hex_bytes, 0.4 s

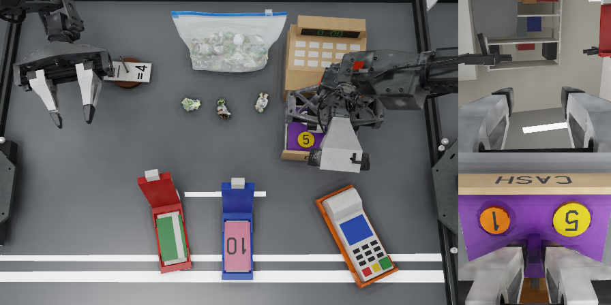R 163 769 271, 1 100 0, -100 1 7, 10. L -259 695 262, 19 16 -97, 98 1 19, 39. Camera 826, -1 96 28, 100 1 0

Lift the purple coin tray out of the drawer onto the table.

85D9755C57EC8037F8FFF800800800800800800602
